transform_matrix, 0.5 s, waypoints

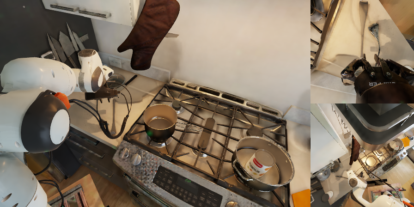R 375 498 123, 8 19 -98, -91 42 0, 38. Camera 214 -251 788, 40 59 -70, 82 -57 -1
matrix: -0.408 -0.909 0.084 0.375 -0.890 0.416 0.188 0.498 -0.206 0.002 -0.979 0.123; gripper: 0.038

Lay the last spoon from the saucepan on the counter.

matrix: -0.409 -0.909 0.077 0.337 -0.893 0.416 0.171 0.477 -0.188 0.001 -0.982 0.148
